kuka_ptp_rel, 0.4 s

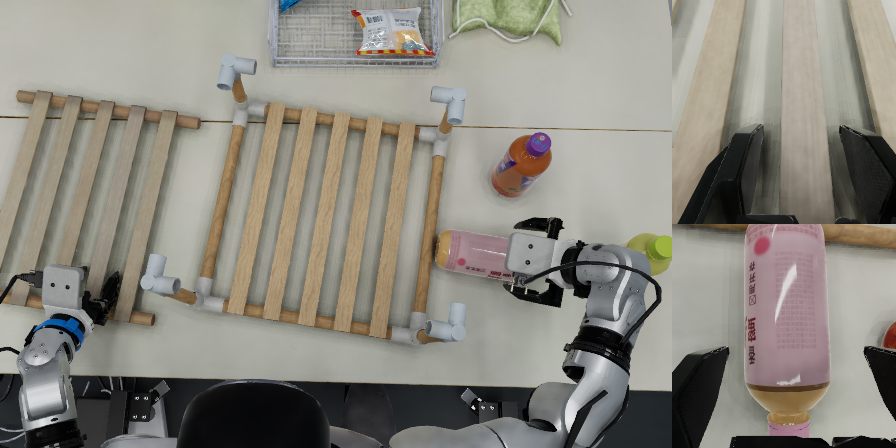R joints -31 -65 9 41 7 -24 82, 270 -304 70, 29 48 -83, 96 -18 22, 80. L joints 12 36 25 -12 -25 33 -29, 250 300 17, 80 -12 -59, -14 -99 0, 46. Camera 75 -54 947, 26 0 -96, 1 -100 0

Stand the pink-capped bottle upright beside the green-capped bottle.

R: PTP_REL {A1 -3.86, A2 6.24, A3 4.47, A4 3.30, A5 -4.53, A6 1.12, A7 -3.51}
R: GRIP(80.9)
L: GRIP(46.0)
